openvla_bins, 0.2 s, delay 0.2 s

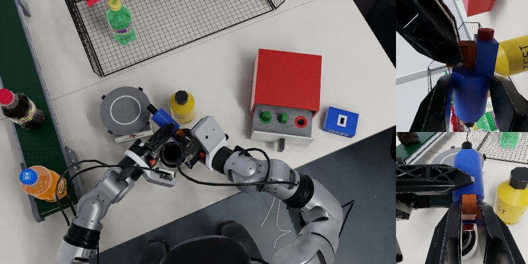R -33 6 832, -73 -42 53, 64 -68 35, 11. L -61 -6 843, 64 -69 35, -27 22 94, 32. Camera 941, 0 -29 -96

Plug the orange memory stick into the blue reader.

139 126 122 127 129 132 0 128 128 128 128 128 128 0
